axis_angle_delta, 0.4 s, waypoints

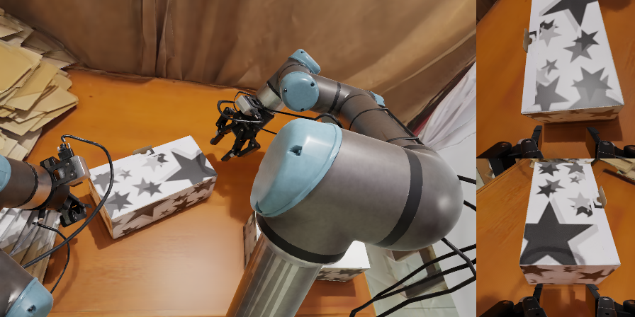R 563 -172 120, -26 50 -82, 87 49 2, 53. L 400 144 128, 41 -29 -87, -86 -44 -26, 54. Camera 0 2 855, 57 -24 -78, -7 -97 24

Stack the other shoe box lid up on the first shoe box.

right position: 0.0 1.7 -5.3; rotation: -0.25 0.97 0.03 1.4; gripper: 5.3
left position: -0.3 -0.8 -5.6; rotation: -0.01 -0.51 0.86 2.2; gripper: 5.3
